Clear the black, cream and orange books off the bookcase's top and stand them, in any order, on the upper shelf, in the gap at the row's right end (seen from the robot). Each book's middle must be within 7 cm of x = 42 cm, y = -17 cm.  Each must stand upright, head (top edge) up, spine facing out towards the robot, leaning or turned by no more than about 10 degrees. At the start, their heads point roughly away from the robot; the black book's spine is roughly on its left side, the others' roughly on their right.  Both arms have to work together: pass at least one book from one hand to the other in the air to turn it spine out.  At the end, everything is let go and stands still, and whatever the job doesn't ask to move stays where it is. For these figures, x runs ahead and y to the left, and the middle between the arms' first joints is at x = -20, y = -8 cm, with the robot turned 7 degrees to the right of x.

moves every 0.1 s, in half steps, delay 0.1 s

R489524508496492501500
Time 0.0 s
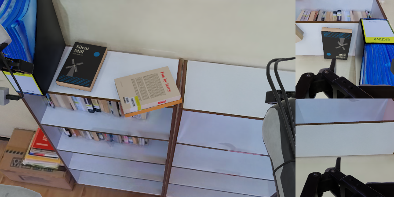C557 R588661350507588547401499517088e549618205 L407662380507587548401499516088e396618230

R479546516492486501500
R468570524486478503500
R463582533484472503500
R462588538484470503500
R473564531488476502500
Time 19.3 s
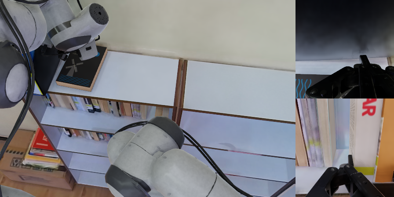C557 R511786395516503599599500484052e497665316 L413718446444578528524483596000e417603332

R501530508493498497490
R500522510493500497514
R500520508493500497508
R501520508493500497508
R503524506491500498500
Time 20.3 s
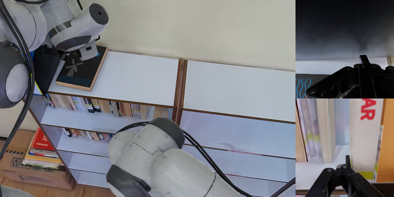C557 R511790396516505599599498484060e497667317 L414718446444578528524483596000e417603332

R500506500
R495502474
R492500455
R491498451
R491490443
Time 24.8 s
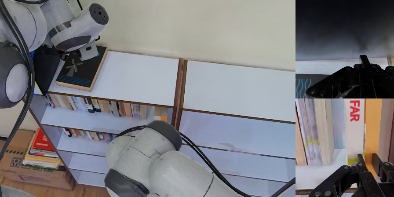C557 R513787395517499598598501483020e496668316 L413718446444578528524483596000e417603332

R499512582497494496500
R496514564497494496500
R492516542497494496500
R487516529497494496500
R481512497499494496500 L500508488
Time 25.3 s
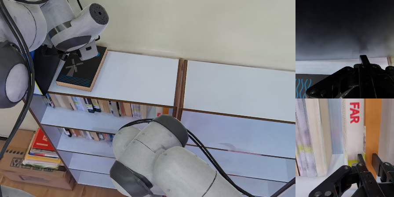C557 R515787403518500598598502482020e499668319 L413718446444578528524483596000e417603332

R476508472499494496500 L497518474
R471504442499494496500 L496524470
R467496419499494496500 L495526472
R468484402501496496500 L496524478
R476480423 L497516486
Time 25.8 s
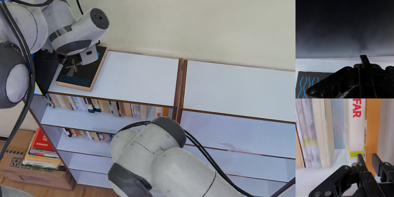C557 R511788395517502599599501483020e497667317 L413722442443578526522484596000e418603332

R468462439495502507480 L499516494
R462444450491510516480 L502518500504506497500
R464440462489514518484 L503520504504506497500
R456430474482518526494 L503516504504504497500
R456426482475522531500 L503514506
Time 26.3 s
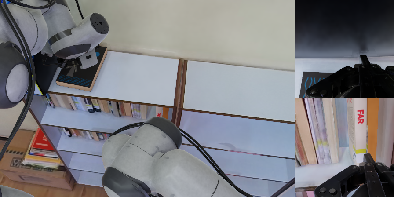C557 R504781385521507597597508478000e496657313 L412724440443578526522485596000e418603332

R472444491480518524500 L505512507504504497500
R473438495477520527500 L520512507502506491500
R470436493475522529500 L533514504499508486500
R478454492479518520500 L531514502500506488500
R470442491478518522500 L538514497497506482500
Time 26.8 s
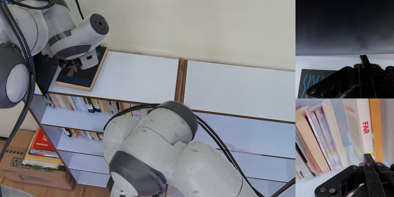C557 R497771384530522593591522465000e502640313 L414724441444579527523483596000e418603332

R466438490477520527500 L548514493496506478500
R473454489480514522500 L546514494494508481500
R468444492478516524500 L555516492494510477500
R466438492477518529500 L565520488493510475500
R474454493482514522500 L559522489494510477500
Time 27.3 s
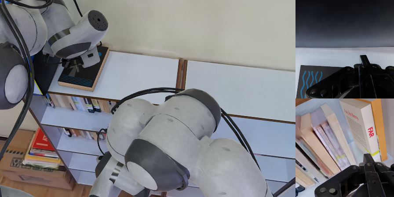C557 R491760384535538586582532452000e511625311 L417724441450582526522482596000e417603331

R469444496480514526500 L563524486494510477500
R467442496477516531500 L566526486493510475500
R463434497474518537500 L562526484493510475500
R460424503475520541500 L554524486494510479500
R459420510476518543500 L540522486495508483500
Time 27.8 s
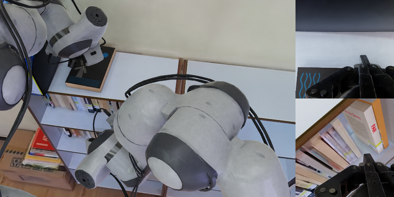C557 R484748384535557574564543437000e522613306 L425724440459587526522482596000e417602330

R461422511477518543500 L532520488495508487500
R463428517478518545500 L530520488496508489500
R463432521478516545500 L528520489496508489500
R464438527478516545500 L528520489496506489500
R466442535480514546500 L528520489496506491500
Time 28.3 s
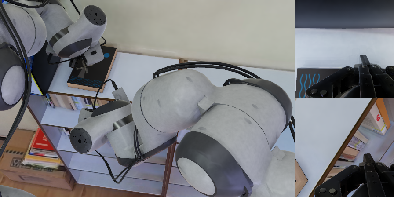C557 R478734388525574562543549424000e533605301 L426724440460588525522482596000e417602330

R467448543480514546500 L524518489497506493500
R470454548483512548500 L515512493499504494500
R472460556483512548500 L510508498
R475464560483510548500 L504504499
R476470568483510550500
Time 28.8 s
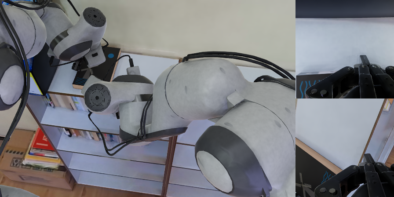C557 R475723397504586550514549414000e541601300 L429727438465590525524483596000e416602330

R477476573485508550500
R479484581487508549500
R480494587487508549500
R478504590487506549500
R478512588488504545500
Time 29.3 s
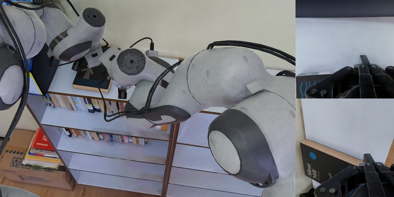C557 R475716410480588544491543410000e548603306 L429727438465590525524483596000e416602330

R476516580489502539500
R474518558493498528500
R471516550494498523500
R472516544496496521500
R473514542495498519500
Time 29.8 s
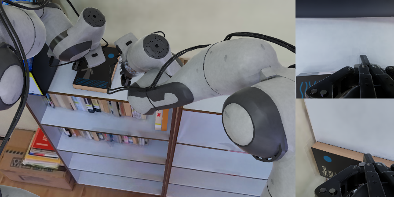C557 R475717419467585541482537409000e555608314 L429727438465590525524483596000e416602330

R477512539495498519500
R478514537497498517500
R480514534497496515500
R481514528498496513500
R481514528498496513500
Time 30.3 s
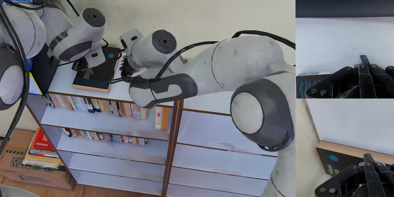C557 R475717424460583540478534408000e560611319 L429727438465590525524483596000e416602330

R481512528498498513500
R480512524498498511500
R481512520498496509500
R481512516499496506500
R482514513499496504500
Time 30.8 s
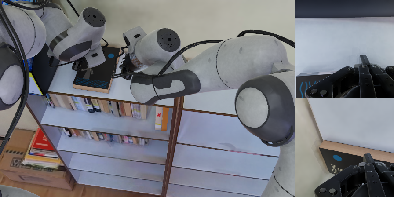C557 R475717426457581539476532408000e563614322 L429727438465590525524483596000e416602330

R482514512
R484514511
R485512509
R487510508
R491506504
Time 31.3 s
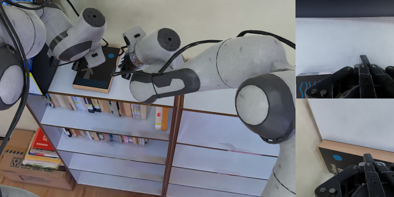C557 R473718427455581539476531408000e563616323 L429727438465590525524483596000e416602330

R494502501
hold
R504498499
R506498499
R508500499
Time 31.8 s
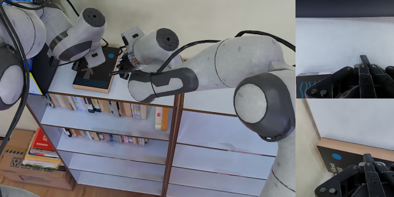C557 R472718428454580538477531408000e563617325 L429727438465590525524483596000e416602330

R508500499
R508500499
R506500499
R504498497
R504498497
R502498498
R504498497
R501498496
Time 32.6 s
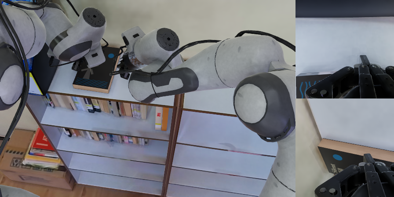C557 R472718428455580538477531408000e563617325 L429727438465590525524483596000e416602330

R501500496
R501502496
R503502495
R503502495
R503502495
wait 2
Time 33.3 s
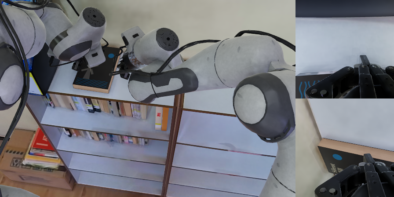C557 R472718428455581538477531408000e562616324 L429727439465590525524482595000e416602330

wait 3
R497514505500498500500
R493526507500494500500
R488540510500492502500
R481552516500488502500
R479548518502488502500
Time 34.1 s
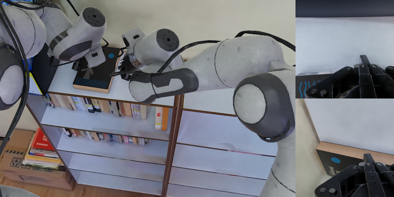C557 R473721427455582537478530407000e563617325 L429727439465590525524482595000e416602330

R478540522505488503500
R478526524505490503500
R478514524507492503500
R468508526507492503500 L506502497498496502500
R454506527507494503500 L513502492498492502500
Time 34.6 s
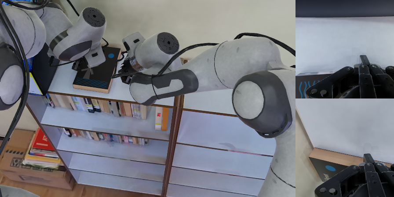C557 R473725427454582535480529406000e563620328 L429727438465590525524482595000e416602330

R449506524506494501500 L518502488498490502500
R449510522504494501500 L524502487500488500500
R460510516 L522504486500490500500
R470510512 L521506484500492498500
R469508506 L521506480
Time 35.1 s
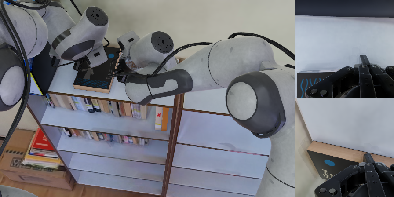C557 R469725428454582535482530406000e561621328 L430726437463590524520483596000e417602330

R467508500 L520506476
R464508482 L517506458
R463508464 L514504443
R460506447 L512504422
R457504435505496503500 L510504411
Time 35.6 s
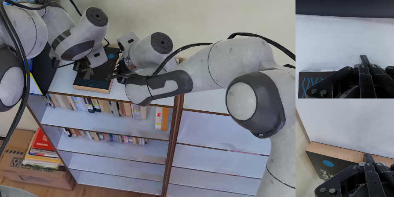C557 R468726426455582535481530406000e560620328 L429726436463590523519483597000e417602329

R458500428505496505500 L511504404
R461498430505496505500 L511506408
R500500500500500500500 L500500500500500500500
R500500500 L500500500
R500498510 L502498512
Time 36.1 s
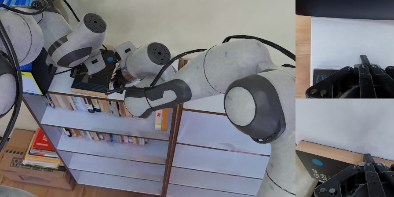C557 R467726418455582535481529406000e559617325 L428725428462590522518484597000e416599324

R495500505 L501502508
R493500503 L501502506
R493500503 L501504506
R494500509503496504500 L500506508503502493500
R495498515505496505500 L500510510506504489500
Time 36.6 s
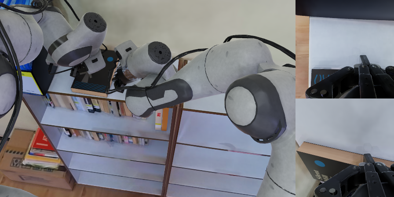C557 R467726418455582535481530406000e559617325 L428725429462590522518484597000e416599324

R495498519505496507500 L498512513509504484500
R491498518505496507500 L495516507509506482500
R486498515503496507500 L494514501507506484500
R482500513503496507500 L495510497506506489500
R472500513503496507500 L507506493503504493500
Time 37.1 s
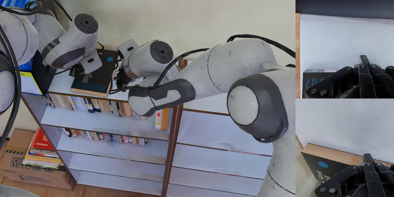C557 R469726419456582536482531407000e560617325 L427727432470591527518477596000e415599324

R464500515503496507500 L519502490501504496500
R463502511503496507500 L524500487501504496500
R463502507503498507500 L527500483501504496500
R472504501501498506500 L525500479501504494500
R481504497 L525500473501504494500
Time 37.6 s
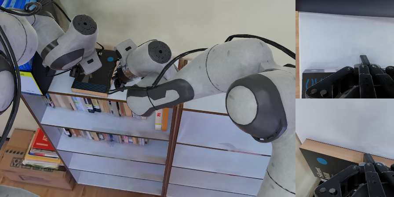C557 R467725419455582536482531407000e559617325 L428727432470591528518477596000e414599324

R487504486502500502500 L531500462500504490500
R493504475 L535502449500506488500
R495502462502500500500 L541502437499506486500
R498498456502500498500 L542502431497508484500
R499496451 L543504427497508484500
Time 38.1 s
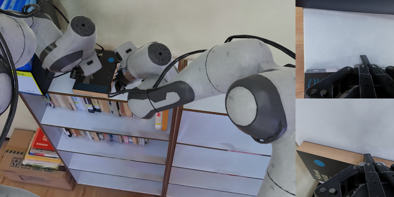C557 R468727416457583535482530406000e559615323 L430726428474592528517476596000e414598321

R499492449504500497500 L543506427497508484500
R499492449 L543506427497508484500
R497490452504500499500 L542508429497508484500
R493492463 L537508438497508486500
R492492467504500501500 L536508442498506488500
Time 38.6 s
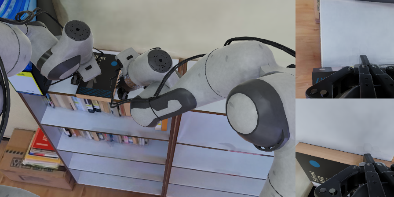C557 R471727409460585535482530406000e558611318 L433726421481594527517476596000e413595316

R488492470 L535508447498506490500
R489492472502498502500 L534508451498506490500
R487492474 L534508453500506490500
R484492481 L531508460500506492500
R484492481503498504500e487490486 L531508458500506492500
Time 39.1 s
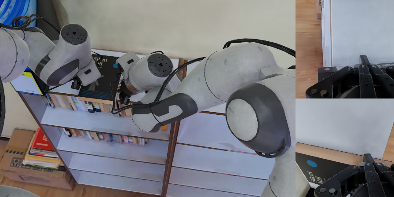C557 R473727405462586535482530406000e557608315 L435726417484595526517476596000e413594312

R484492479e487490484 L531508458499506492500
R484490479 L531506460499506492500
R483490483 L530506464499506492500
R479492488505496503500 L527506469501506494500
R478492492505496503500 L525506473501506494500
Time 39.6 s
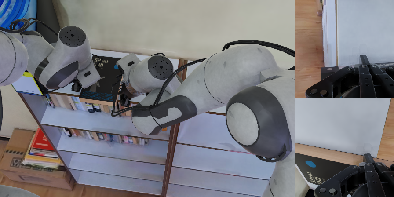C557 R474727403463586535481530406000e556607313 L436726415485596526517477596000e413594311

R477494494505496503500 L526506475501506496500
R477494496503496506500 L524506475501506496500
R477494496503496506500 L524506475499506496500
R477494496503496506500 L524506477499506496500
R477494496503496506500 L524506477
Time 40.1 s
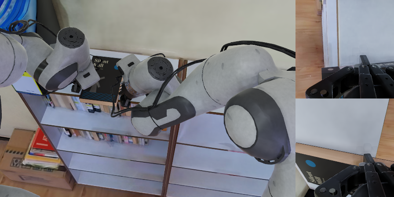C557 R474727403463586535482531407000e555606312 L436726414486596526518476596000e412594310

R477494498 L525506479
R477494498 L525506479
R477494498 L525506481
R478494500 L525506481
R478494500 L525506481
R478494500 L525506481
R478494500 L525506481
R478494500 L525506481
R478494500 L525506481
R475494497 L524504475
R472494493 L523502471
R470494489 L522500463
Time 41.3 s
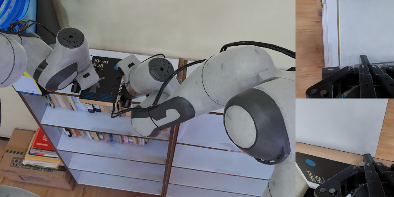C557 R474727402463586536482531407000e555606312 L436726413486596526518477595000e412594310

R467494486 L523500457
R468494480 L521500449
R467494476 L522500445
R468494469 L522502445
R469494465 L525502447
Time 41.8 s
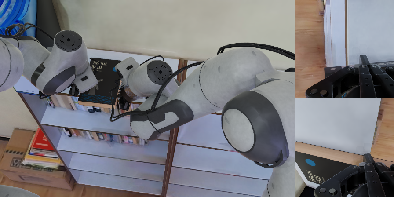C557 R473727400463586536484532407000e553605311 L434726410486596526518477596000e412593307

R469494465 L526504456
R469494467 L528504466
R500500500500500500500 L500500500500500500500
R500500500 L500500500
hold
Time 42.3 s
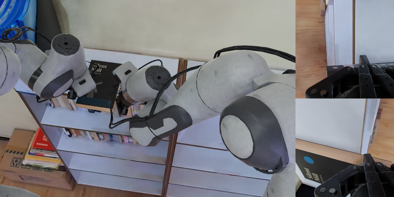C557 R472726396462585536484532407000e553604308 L433726407486596526518477596000e411592303

hold
R518488501 L488480502
R536476497 L474460505
R545452500496494491500 L469454498508498509500
R555438502494488479500 L463452489514496520500
R556446508489480465540 L465470478520494529540
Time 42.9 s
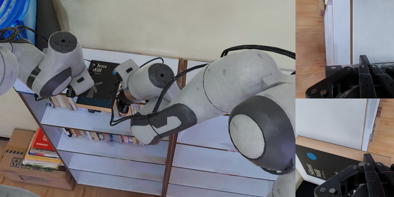C557 R473722395461585535486532406000e556603307 L432723407486595527518476595000e411592302

R549456513488476457540 L470488469524490532540
R542464517486472456540 L477502466528490531540
R536466520484470458540 L481508465530490529540
R541462521482470459536 L486508468533490526537
R545460524480470459527 L490504469537490526529
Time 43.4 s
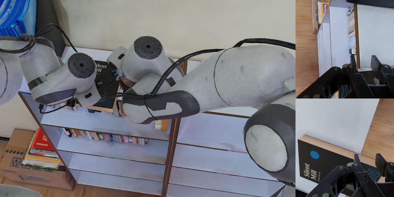C557 R480715396481596523511525404042e559600303 L431724401468586540521465591040e413591297

R548456526481468461517 L501500471541492523519
R548454528481466461508 L511500472544494518510
R550452529479466463500 L523500471547496514500
R555450532479466463500 L533502471551498511500
R562446535479466463500 L547502471554500506500
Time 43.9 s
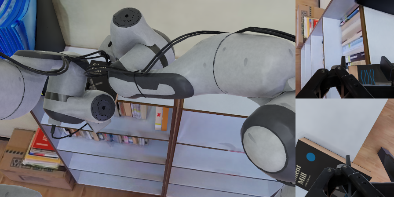C557 R486707397501599511533510406060e557601304 L433726395458571556524449583060e416592296

R566444539479466463500 L558504471555504502500
R572440539479466463500 L566504471556506494500
R574436539477466464500 L571506475557510489500
R578432538477466464500 L571506479556512483500
R580428538477466464500 L572506481556514482500
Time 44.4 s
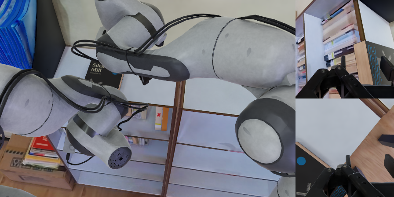C557 R496694399524597501555487418060e555604308 L444726387460546579526423558060e422593301

R563450535483478475500 L553506488540512484500
R563446535485480474500 L549508491535514481500
R569442534483478473500 L548506495537516479500
R565450533485482474500 L541502501533514480500
R567440532485482474500 L542506496532516478500
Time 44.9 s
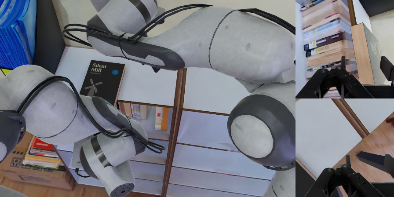C557 R503684400539592498564472429060e553606311 L451726384468530590523410538060e428596310

R569438532485482474500 L540506495532518478500
R569438532485484474500 L538504495530518478500
R565442531485486476500 L534506496526520477500
R558452528488490480500 L528506497522518478500
R554460527488494482500 L523504502519516480500
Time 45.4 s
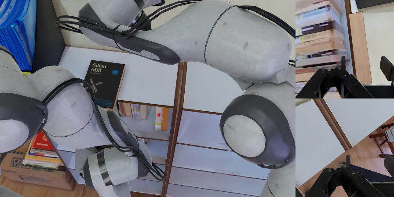C557 R510672402552586498568458440060e550607313 L456726383478517596516403520060e434601319

R549468525491496485500 L517502503517514483500
R546472526492498487500 L517502505515514485500
R543478524494498487500 L515502503514512485500
R541484523494500491500 L513502504510510488500
R539486523494502491500 L513502504512512488500
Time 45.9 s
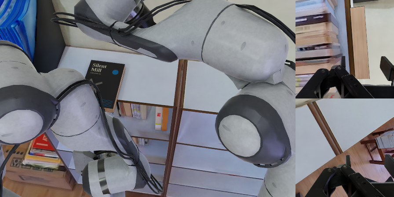C557 R513667402558582498568451445060e549608313 L457727382484510598510401511060e438605324

R541484523494502491500 L515500505514514485500
R541482523494502489500 L515502503515518483500
R539484521494502491500 L513504502513516483500
R537490522497502493500 L511504502512514486500
R534494520497504494500 L513504502510512486500
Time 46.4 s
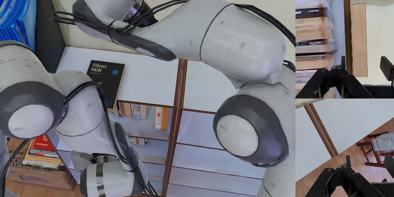C557 R515664403560580497567448448060e548608314 L458726382490503599506400504060e440608327

R534496520497504494500 L513502504508510488500
R534496520497504494500 L513502504506510491500
R534496520497504494500 L513500504504508491500
R532496520497506494500 L513500504502508491500e507502497
R526498518497504496500 L513500504502506491500
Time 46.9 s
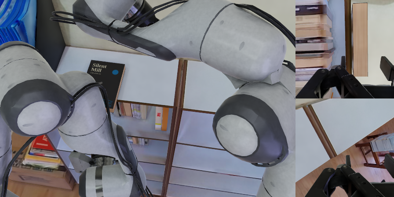C557 R517663404562579497566446448060e548609314 L458727382492501600503400501060e442610329

R515502514 L509498502501506494500
R505502507 L507498503
hold
R498496498
R497494496
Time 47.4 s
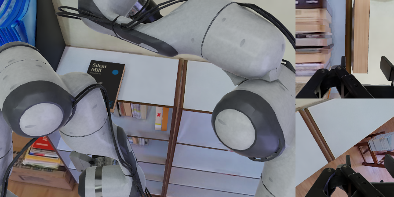C557 R519664406562578495565445448060e548610317 L460727383495500600500400500060e443610329

R497496496
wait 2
R504498497
R504498497
R504498497
R504498497
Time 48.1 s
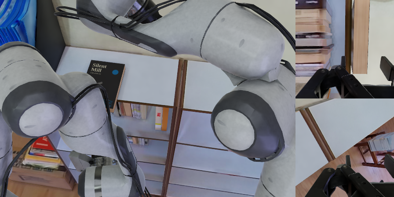C557 R519664406562578495565445448060e548610316 L459727383495500600500400500060e443610329

R504498497
R504498497
R504500497
R504500497
R504502497
